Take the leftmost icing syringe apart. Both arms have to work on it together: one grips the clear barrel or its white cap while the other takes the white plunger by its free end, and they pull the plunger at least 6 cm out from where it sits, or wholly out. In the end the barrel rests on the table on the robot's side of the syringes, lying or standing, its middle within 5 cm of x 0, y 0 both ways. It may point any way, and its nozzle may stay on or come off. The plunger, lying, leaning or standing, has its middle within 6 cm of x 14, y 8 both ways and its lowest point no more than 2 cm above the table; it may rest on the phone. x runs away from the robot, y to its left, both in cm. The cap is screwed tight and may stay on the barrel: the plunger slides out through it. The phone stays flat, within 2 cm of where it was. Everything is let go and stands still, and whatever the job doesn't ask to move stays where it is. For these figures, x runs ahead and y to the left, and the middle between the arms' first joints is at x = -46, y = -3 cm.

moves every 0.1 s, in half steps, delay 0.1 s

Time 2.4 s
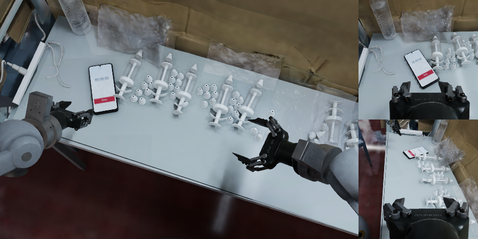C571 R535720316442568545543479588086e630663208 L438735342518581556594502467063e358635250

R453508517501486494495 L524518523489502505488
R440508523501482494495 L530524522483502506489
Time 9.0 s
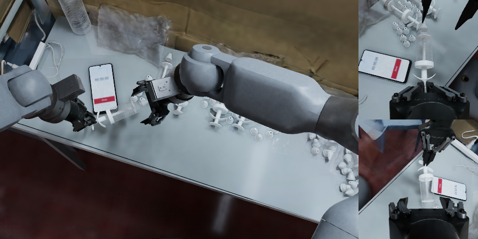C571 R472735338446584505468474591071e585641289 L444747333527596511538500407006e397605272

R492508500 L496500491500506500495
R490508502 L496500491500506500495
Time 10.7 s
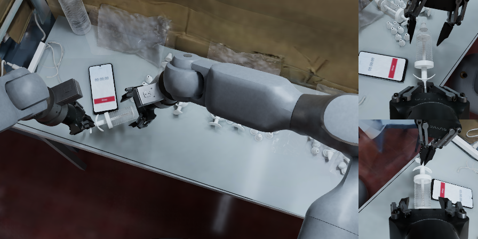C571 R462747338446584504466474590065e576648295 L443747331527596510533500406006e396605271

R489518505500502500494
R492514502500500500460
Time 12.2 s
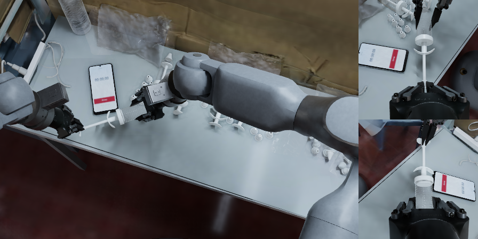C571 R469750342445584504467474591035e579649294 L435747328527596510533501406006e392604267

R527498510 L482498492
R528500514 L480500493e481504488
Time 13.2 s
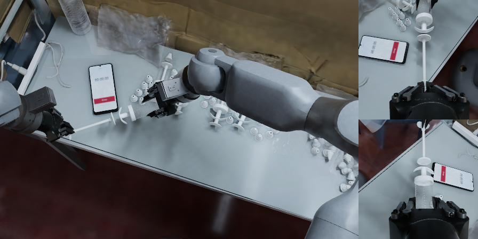C571 R476750344445584504467474591035e583649292 L430746326527596510533501406006e387605264

R505498505
R503498503
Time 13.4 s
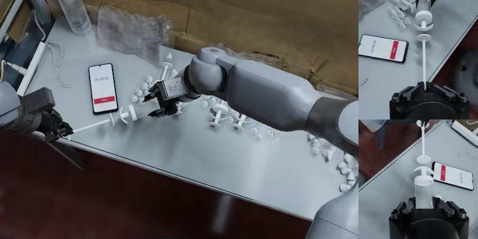C571 R477750344445584504467474591035e583649292 L429746326527596510533500406006e387605263

R503498503
R503500503
R503500503
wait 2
R503500497 L500500500500494500495
R502498493 L500500500500490498495
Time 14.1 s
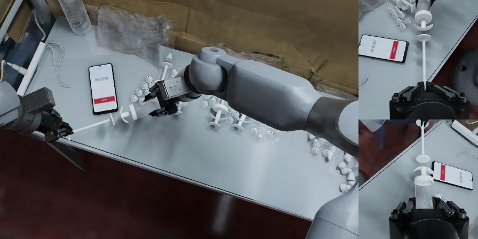C571 R477750344445584504467474591035e584649292 L429746326527596511535501406006e387605263

R504498483 L504500501501480498495
R506500474 L507502504502470500495
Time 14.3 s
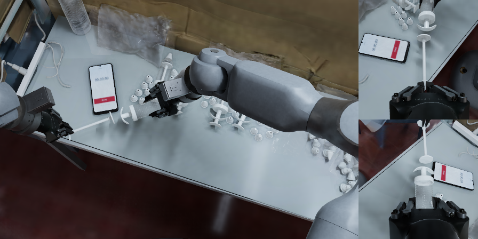C571 R477750343445584504467474591035e584649291 L429746326527596512539501408006e387605263

R508502463 L519502504501468498495
R507504459 L527500510501466498495
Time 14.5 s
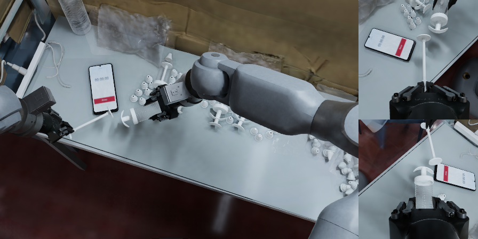C571 R478750340445584504467474591035e586648290 L431746328525595517553501415006e386605262

R507510459 L537500516501466498495
R507514459 L546502520501466498495
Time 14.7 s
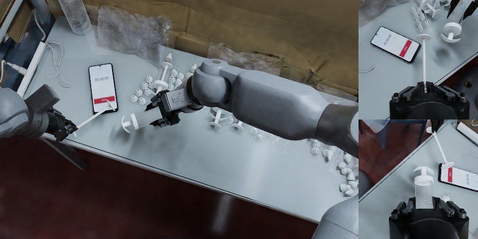C571 R479750336445584504467474591035e588648289 L434746330524595522564502423006e386605263

R507518468 L548504521500468500495
R506520472 L551502523500468500495
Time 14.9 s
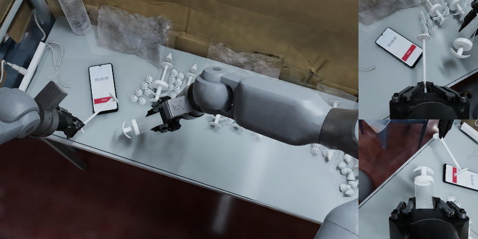C571 R479751333445584505467474591035e590648288 L437746332522595524572501430006e387606264

R504524483 L551502525502468500495
R502524491 L551502525502468500495e551496533
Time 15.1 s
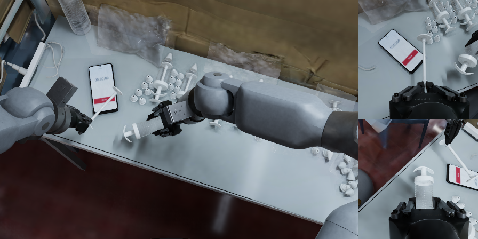C571 R479753331445584505467473591035e590649288 L442746335519594527580502440006e391606268

R501522496 L551502525501468498495e554496534
R500522498 L548502530502466500495
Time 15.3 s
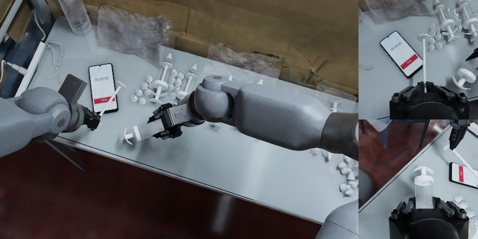C571 R480756331445584504467474591035e590650288 L448746337516594530587501451006e396606271

R500522498 L544510529502466500495
R500522498 L543514527504468499495e520532539
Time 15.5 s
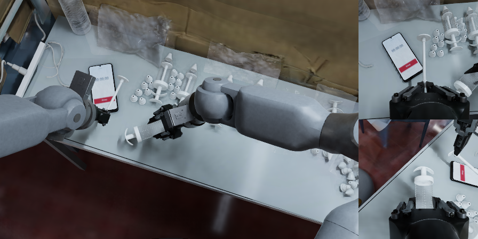C571 R480757330445584505467474591035e590651288 L452747340512594533593501464006e400606274

R498520499 L532534521502468500495e500554543
R498518499 L530548515501468496495
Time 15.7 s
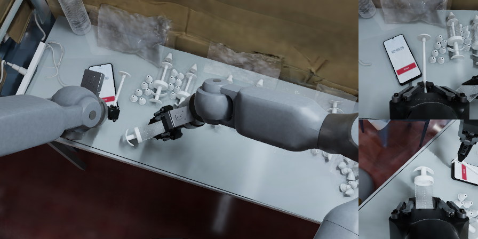C571 R480760330445584505467474591035e590652289 L457750344507593536598501478006e403611280

R498514499 L518556508500476498495
R498512499 L514556505500486500495e488570536
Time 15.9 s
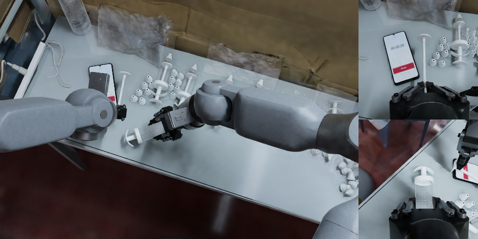C571 R480761331446584504467474591035e589653289 L459755345504593536599500488006e403617284

R498510499 L507548504500494500495e465574527
R500510498 L502540500
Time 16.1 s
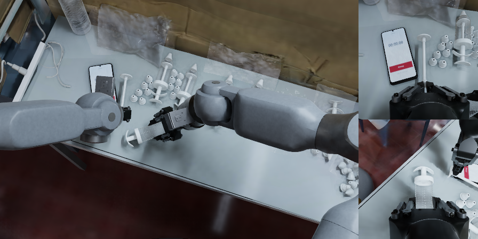C571 R480762331445584504467474591035e589653289 L459760345503593536599501490006e402622286

R500508498 L503522503
R498506499 L502516501e470542505
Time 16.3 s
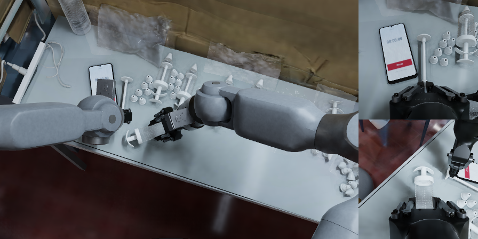C571 R480762331446584504467474591035e589654289 L459763345503593536600500490006e400627288

R498502499500498500528 L500508502500500500519e461546501
R498502499500498500528 L501504498500498498519
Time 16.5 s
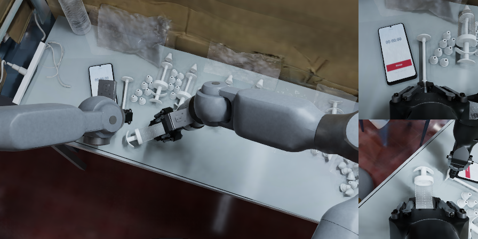C571 R480763331445584504467474591036e589654289 L459764345503593536599501490007e398630288

R503494497500500500524 L504490501500500500515
R510486498500500500508 L502484500500500500505e471520492
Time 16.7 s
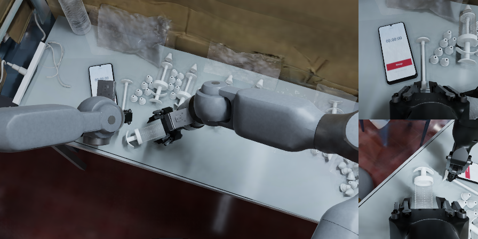C571 R480762330445584504467474590061e589654289 L459764345503593536600501490023e395632288

R526462498e521468483 L500464498e459516483
R536446497e531460474 L500454490
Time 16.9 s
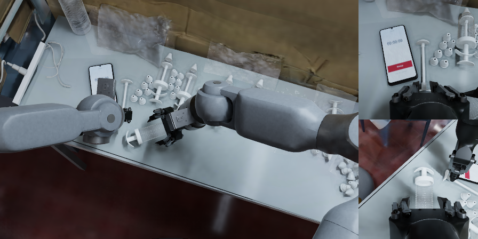C571 R482760330445584504466474591062e591651287 L459761345503593537600501491024e392633286

R545430499500500500509 L495436481500500498518
R548424495500500500509 L485428471500500500518e445488458
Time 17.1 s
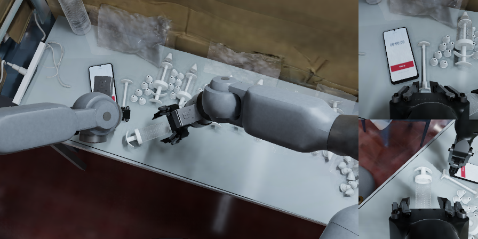C571 R487753330446584503466474591065e595647284 L458754344503593537600500491030e387632283

R539436499502502500515 L484444469500502500530e444506462
R526456498500502500511 L493464471500502498521
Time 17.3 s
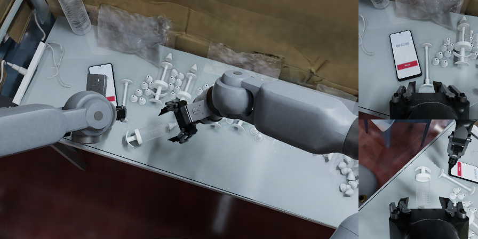C571 R491746330446584504467474591073e598644281 L456748341503593537600501491047e383631279

R512480497500500500507 L496484482500502500513
R504492501 L500494492
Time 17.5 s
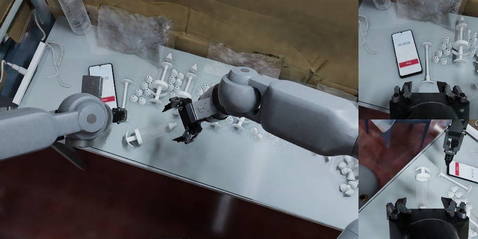C571 R493743330446584504467474591079e600642279 L455745339503593537600500491059e381631278

L501500496
hold
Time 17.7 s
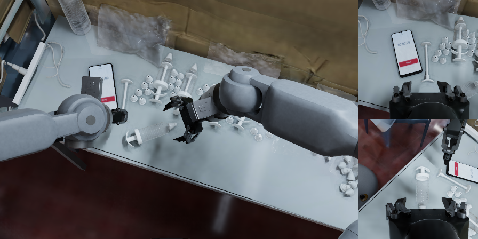C571 R493743330446584504467474591080e600642279 L455745339503593537600500490059e380631277

hold
hold
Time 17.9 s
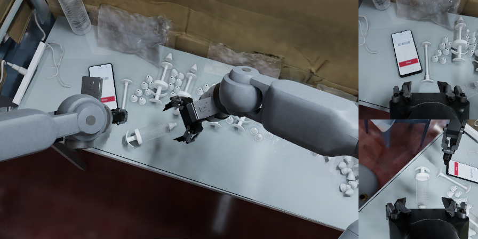C571 R493743330446584504467474591080e600642279 L455745339503593537600500490059e380631277

hold
hold
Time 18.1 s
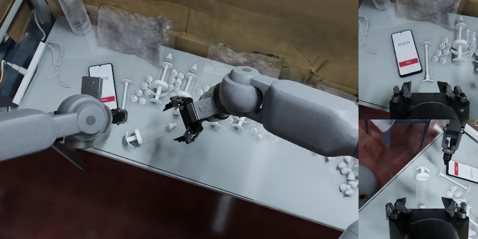C571 R493743329446584504467474591080e600642279 L455745339503593537600501490059e380631277

hold
hold
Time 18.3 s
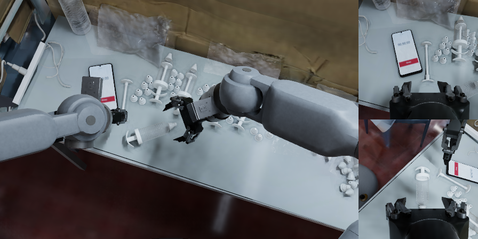C571 R493743329446584504467474591080e600642278 L455745339503593537600501490059e380631277

hold
hold
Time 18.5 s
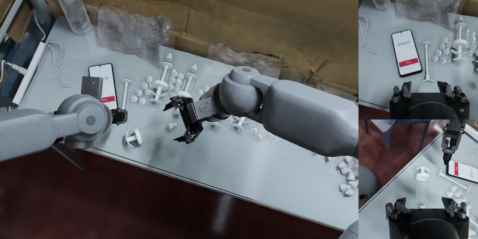C571 R493743329446584504467474591080e600642278 L455745339503593537600501490059e380631277

hold
hold
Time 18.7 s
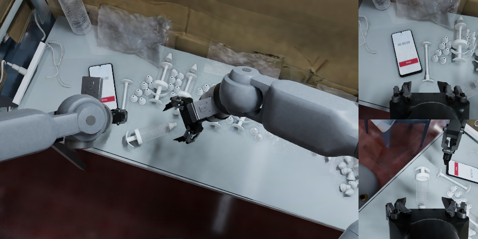C571 R493743329446584504467474591080e600642278 L455745339503593537600501490059e380631277

hold
hold
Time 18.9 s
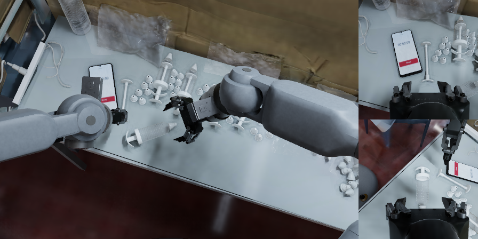C571 R493743329446584504467474591080e600642278 L455745339503593537600501490059e380631277

done
